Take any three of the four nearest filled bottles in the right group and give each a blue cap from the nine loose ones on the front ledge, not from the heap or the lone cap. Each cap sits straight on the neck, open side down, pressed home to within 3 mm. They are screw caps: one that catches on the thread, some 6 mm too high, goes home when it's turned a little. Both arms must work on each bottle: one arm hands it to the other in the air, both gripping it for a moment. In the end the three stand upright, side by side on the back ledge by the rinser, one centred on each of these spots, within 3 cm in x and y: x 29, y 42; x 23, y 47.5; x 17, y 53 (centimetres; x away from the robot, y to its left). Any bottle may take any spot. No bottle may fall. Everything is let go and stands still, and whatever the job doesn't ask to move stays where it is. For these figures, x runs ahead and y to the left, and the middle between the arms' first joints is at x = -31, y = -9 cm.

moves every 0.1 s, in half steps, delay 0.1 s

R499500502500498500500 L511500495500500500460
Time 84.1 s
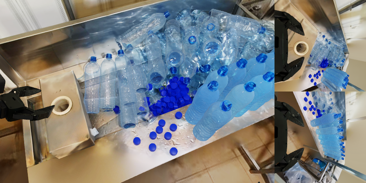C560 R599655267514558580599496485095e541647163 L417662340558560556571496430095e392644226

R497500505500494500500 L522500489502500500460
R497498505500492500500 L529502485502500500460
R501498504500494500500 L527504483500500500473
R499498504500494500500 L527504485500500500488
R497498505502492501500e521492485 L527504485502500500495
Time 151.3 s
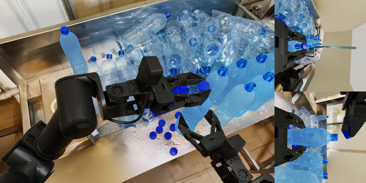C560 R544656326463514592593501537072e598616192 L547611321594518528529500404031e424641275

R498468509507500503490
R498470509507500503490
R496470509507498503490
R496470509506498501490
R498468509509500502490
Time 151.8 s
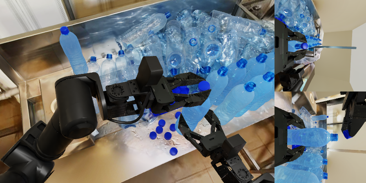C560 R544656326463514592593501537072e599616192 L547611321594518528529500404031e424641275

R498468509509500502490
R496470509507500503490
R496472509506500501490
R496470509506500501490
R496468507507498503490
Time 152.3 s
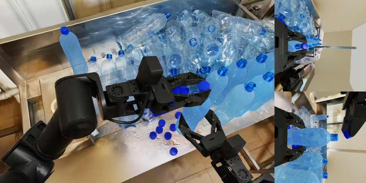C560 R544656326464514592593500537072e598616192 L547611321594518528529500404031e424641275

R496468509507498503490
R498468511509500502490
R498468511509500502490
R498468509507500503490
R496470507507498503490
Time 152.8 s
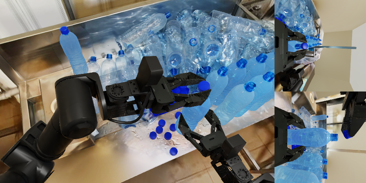C560 R544656326464514592593501537072e598616192 L547611321594518528529500404031e424641275

R496470509506498501490
R498470509506500501490
R498468509506500501490
R498468509509500502490
R498468509509500502490
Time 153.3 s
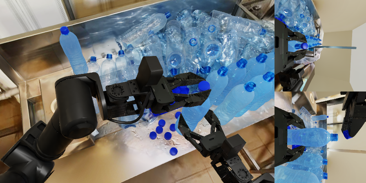C560 R544656326463514592593501537072e599616192 L547611321594518528529500404031e424641275

R498470509507500503490
R496470509507498503490
R496470509507498503490
R498470509506500501490
R498468511507500503490
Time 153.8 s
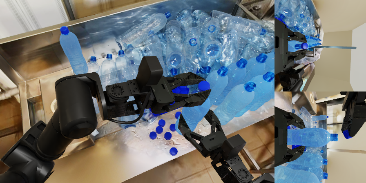C560 R544656326463514592593501537072e598616192 L547611321594518528529500404031e424641275

R496468509507500503490
R496468509509500502490
R496466509509498502490
R496468509507498503490
R498470511506500501490
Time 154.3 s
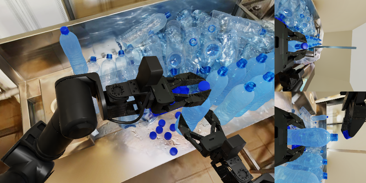C560 R544656326463514592593501537072e598616192 L547611321594518528529500404031e424641275

R498470511506500501490
R498466509509500502490
R496468509509498502490
R496468509507498503490
R498470509506500501490
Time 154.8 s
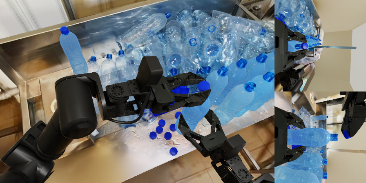C560 R544656326463513592593501537072e598616192 L547611321594518528529500404031e424641275

R496468509506500501490
R496468509507500503490
R498468509507500503490
R498468509509500502490
R498468509509498502490 L502512500
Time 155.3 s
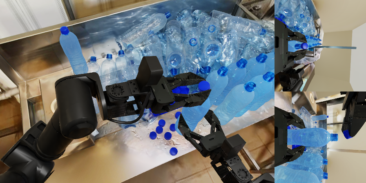C560 R544656326464514592593501537072e598616192 L547611321594518528529500404031e424641274

R498470509506498501490 L504524499
R498470509506500501490 L505538495
R498468511507500503490 L505536495
R496466509507500503490 L503532495
R496466509509500502490 L501530498
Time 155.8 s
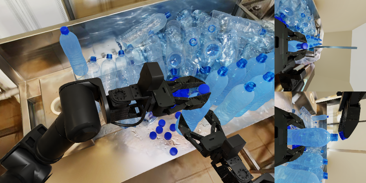C560 R544656326463514592593501537072e599616192 L548616321594518529529500404031e422642272

R496468509509498502490 L501522498
R498470511507498503490 L504516499
R498470509507500503490 L509510502
R496468509506500501490 L511510502
R496468509506500501490 L513506501e498494509
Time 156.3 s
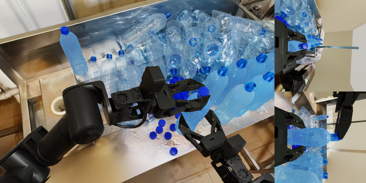C560 R544656326464514592593501537072e599616192 L549619321594518529529499404031e422642272

R494466510509498502490 L509506502e496494509
R490464509509498502490 L506508501
R487466507509496502490 L504510501497502513490
R485466508509496502490 L502512500492502529490
R487462507509496502490 L503504503493500530490
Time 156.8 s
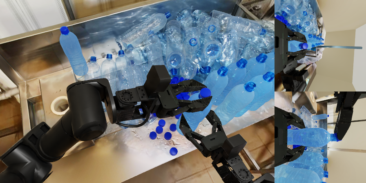C560 R545657326464515592593500536072e599616192 L551621321593525527529499404031e425640275

R488458509509498502490 L503500503492500529490
R490458509509498504490 L501502504492500529490
R490458511509498504490 L501500504492500529490e564446547
R492460510509498502490 L501500504497508515490e496446554
R492462510509498502490 L499502504501518504490
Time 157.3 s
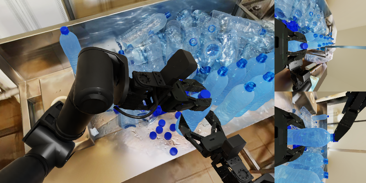C560 R545656326464515592593501536072e599616192 L551624321584550523527499404031e439630286

R490466509509498502490 L496510507502520501490
R490468509509498502490 L495514505501526504490
R490468509509498502490 L493518506501530504490e435442540
R490464509509498502490 L494514508503516503490e456460525
R490464509509498502490 L494516508503516503490
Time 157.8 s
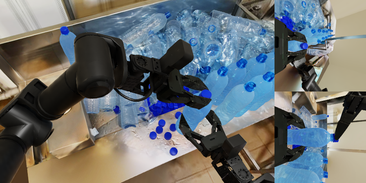C560 R545657326464515592593500536072e599616192 L551624320587549504505499400031e426618296

R490462509509498502490 L495516503500528502490
R490462509509496502490 L493512504501518504490
R490462509509498502490 L493506504
R492460508509498504490 L497504503
R492460510509498504490 L499504502
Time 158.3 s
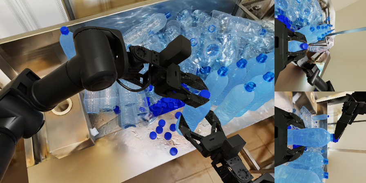C560 R545657326464515592593500536072e599616192 L550624320586550493492500400031e422612300

R492462510509498502490 L499504502
R494462510509498502490 L499506502
R494462510509498502490 L499506502
R494462510509498502490 L499504502
R494462510509498502490 L499504502
R494462510509498502490 L499504502
R494464510509498502490 L498506500
R494468508507498503490 L498508500
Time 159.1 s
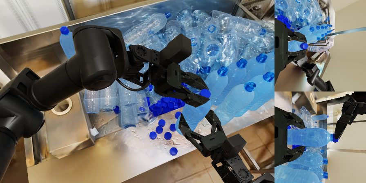C560 R545656326464514592593501537072e599616192 L551623320586550493492500400031e422612300

R493474506507500503490 L496514501
R493476506506500501490 L496514501
R493476506 L496516501
R493478504 L496516501
R493478504 L496516501
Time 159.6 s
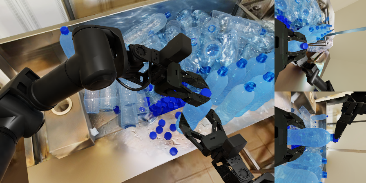C560 R545655327464513592593500536072e599615193 L551622320587549493492501400031e422612300

R493478504 L496516501499498502540
R493478504 L496514501499498502540
R493472506 L500510500498500492540
R504492501 L506500499497500480540
R506486499 L501508498496500484529
R508478500 L501508498497500488519
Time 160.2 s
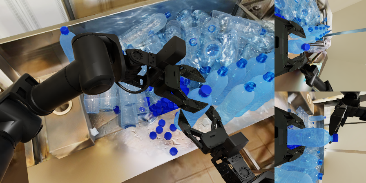C560 R543649327462510592593500538072e599615193 L552623320590543494493500400081e420616297

R508478500 L501500498499500488508
R508482500 L500504498498500490500
R506488501 L500504498498502492500
R506488501 L500502500499500494500
R508490498 L499504502499500494500
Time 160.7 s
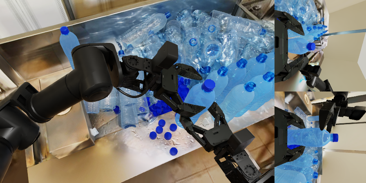C560 R543642327462510592593500538072e601611192 L553623320594534493492500400095e417620294

R508490500 L500502500501500494500
R508492500 L498504500499500494500
R506494501 L500502500499500494500
R506496501
R508498500 L498504500499500496500
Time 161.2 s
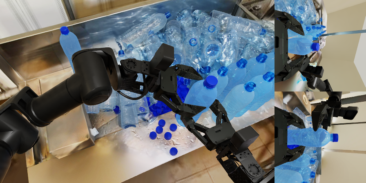C560 R543638327462510592593500538072e602609192 L553623320595529493492500400095e416622292

R508498500 L498502500
R508498500 L498504500499500496500
R508502500
R508502500 L499504502499500496500
R508502500 L500502502499500494500
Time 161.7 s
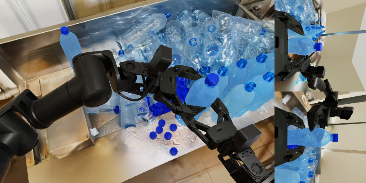C560 R543635327462509592593500538072e603608191 L553623320596526492492500400095e416624291

R506498501 L500504500499500494500
R508498500 L500502498499500494500
R508500500 L500502500499500494500
R508500500 L502502500499500494500
R508500500 L501502498499500494500
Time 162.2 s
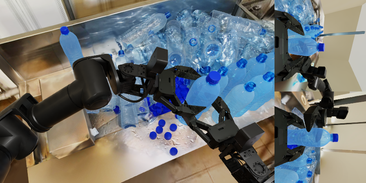C560 R543633327462510592593500538072e603607191 L554623320598521493493500400095e415626290

R506500501 L501502498501500494500
R509504502 L500502500499500496460
R508508500 L500502498498500499460
R508510500 L500500498500500500460
R506512501 L500502500500500500460
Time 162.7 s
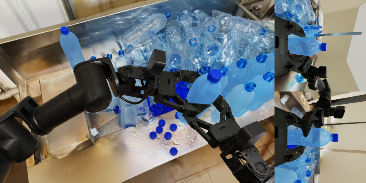C560 R543631327463509592593500537072e603606191 L554623320598518493493499400074e415627288

R504512499 L500502500500500500460
R504512499 L500502500500500500460
R504512499 L500502500500500500460
R504512499
R504512499
R504510499
R504510499
R504508499
R504508499
R504508499
R504508499
R504512499 L500494500
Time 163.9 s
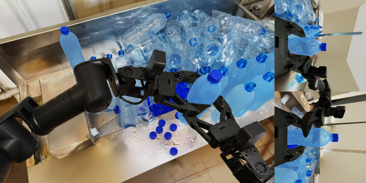C560 R543632327463510592593500537072e603606191 L554623320598518493493499400073e415627288

R502516501 L500488500
R502518501 L500482500
R504518501 L500476500
R504520499498500500523 L502472500
R504524499496500499523 L501470498
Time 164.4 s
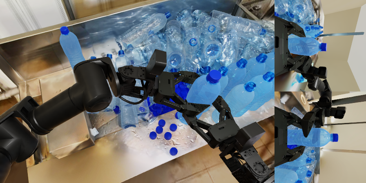C560 R543632328463509592593500538072e603607191 L554624320598520493493499400073e415627288

R509528488496502499521 L501468498
R509528475496500499511 L502464500503502495490
R511534467 L502464501503500495490
R508530471 L502466500503500495490
R508532471494500499500 L502470500503500495490
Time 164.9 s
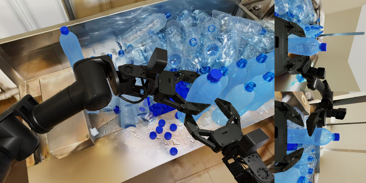C560 R545633324463508593593499537095e603606188 L554623320598521493493498400073e415626289

R507530470 L502470500503502493490
R509534467 L502472500503502493490
R509532469 L500472500503500495490
R507530476 L489472507
R504528483 L479470509501498496490
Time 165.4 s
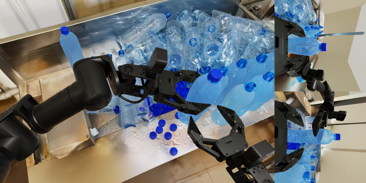C560 R548635319463508593593500537095e604604184 L553622320598520493493499400073e415626289

R501526485 L474468512503496493490
R501524485 L474470510503494495490
R501524485 L474470510501496496490
R503524485 L474470510501496496490
R503526485 L474472512503496495490
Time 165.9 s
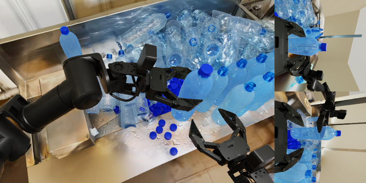C560 R549636317463508593593500537095e604603182 L547621323598520497497498400073e410626288

R501524485 L476472510503496495490
R502526483 L476472510503496493490
R504526481 L474474510503494493490e482506486
R505528478 L474478510501492496490e482508484
R505526478 L474478510501492496490
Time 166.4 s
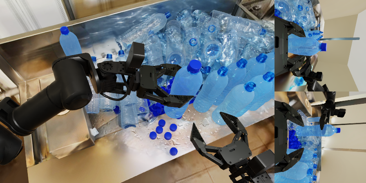C560 R550637314463508593593500537095e605602180 L540620326598520502502499400073e404626286

R505526478 L472476511503492495490
R505526478 L472476511503492495490
R503528479 L474474510503492495490
R503528479 L475476508503494495490
R505528486496502499500 L473476508503494495490
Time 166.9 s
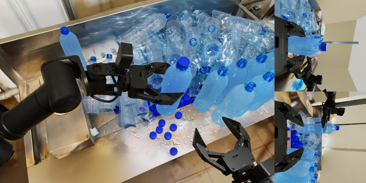C560 R551639310463508593593500537095e605600178 L533620329598520509509498400073e399626282

R509526494496504499500 L474476510503492495490
R510528498494506499500 L474476512503492495490
R508526498494504499500 L474476510503492495490
R505526497494504501500 L472476511503492495490
R508528498496506501500 L473476508503492495490
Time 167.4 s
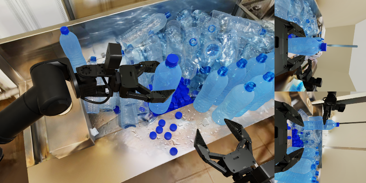C560 R553640310466509594594499534095e605600178 L526620332597520516517498401073e393625279

R510528498496506501500 L474476510503492495490e484504483
R507528496494504499500 L476476510503494495490e486504485
R508526498494504499500 L474478510503494495490
R508526498496504499500 L473478508503492495490
R510526498496506501500 L472478511503492495490
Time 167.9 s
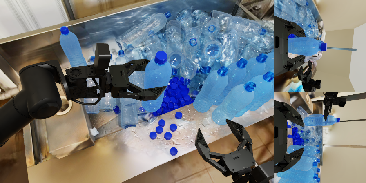C560 R555642311470508595595499530095e604601178 L520620335595520523523498403073e388625275

R508528498494506501500 L474476510503494495490
R505528497494504499500 L474478512503492497490
R508528498496504499500 L474476510503492497490
R510528498496506499500 L473476508503492495490
R508528498494506501500 L474478510503492495490
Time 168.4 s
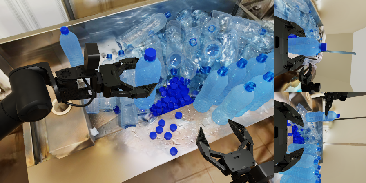C560 R558643312475508596597499525095e604602178 L512620338593520530531498405073e384624272

R505526497494504501500 L476478510503492495490
R508528498494504499500 L476478510503494497490
R510528498496506499500 L474476510503494497490
R510528498496506499500 L472476513503492495490e490504482
R507528496494504501500 L474476510505492495490e491506479
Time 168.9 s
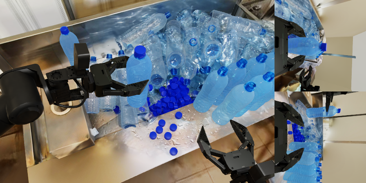C560 R560645313479508597598500521095e604604179 L505620341591520536537498407073e379622268

R507528496494504499500 L474480510503492495490
R508526498496504499500 L474478510503492497490
R506526499496504499500 L474476510503492497490
R508528498496506501500 L476476510505492497490
R507528496494506501500 L476480510503492497490
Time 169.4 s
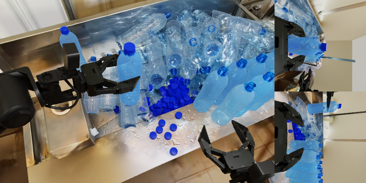C560 R563646314483508598599500517095e603605179 L498620344588520543544498410073e377623263

R507528496494504499500 L474478510503494497490
R508526498496504499500 L474478510503494497490
R508526498496506499500 L474478510505492495490
R506526499494504501500 L476476510505492495490
R505528497494504501500 L474478512503492497490
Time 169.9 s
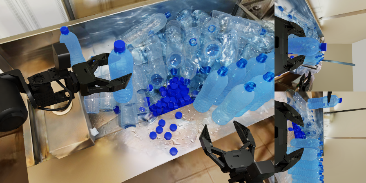C560 R565648314488508599599500512095e603606180 L491620346585520549550498413073e374622259

R508528498496504499500 L476478512503492497490
R508526498496504499500 L476478510503492497490e500510482
R508526498496506499500 L475480508503492497490e500512482
R508526498496506499500 L474478510505492497490
R505526497496504501500 L474478512505492497490
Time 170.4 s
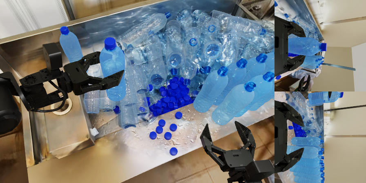C560 R567649315492508599600500508095e602608180 L485620349581520555556498417073e373624255

R507526496494504501500 L474478512503492495490
R508526498494506499500 L474476510503492495490
R508524498496506499500 L474478510503492497490
R506522499 L476480510503494497490
R508526498496504499500 L476480510505494497490
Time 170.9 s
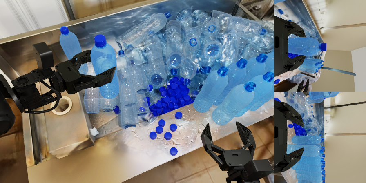C560 R569651316496508600600500504095e602609181 L477619352577520561562497422073e372624251

R508526498496506499500 L474480512505492497490
R506524499496504501500 L474478512503492497490
R508526498494504501500 L474476510503492497490
R508524498494506499500 L474478510503492497490
R508524498496506499500 L474480510503492497490
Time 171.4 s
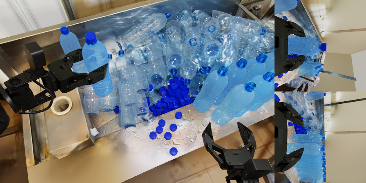C560 R572652317501509600600500499095e601611182 L470619355573519566568497426073e372625248

R506522499 L474478510505492497490
R508526498496504499500 L476478512505492497490
R508526498496506499500 L476478512505492497490
R506524499496504501500 L474478512504492499490
R506524499496504501500 L472478513504492499490
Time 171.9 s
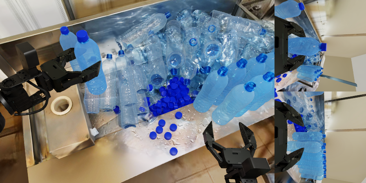C560 R574654318505508600600500495095e600612183 L464620358568519571573497431073e372626245

R508524498496504499500 L474476512505492497490e506510490
R508526498494504499500 L474478512505492497490e508512490
R508526498494506499500 L474480510503492497490
R508524498496506501500 L474478512504492499490
R506524499496504501500 L474480512504492499490
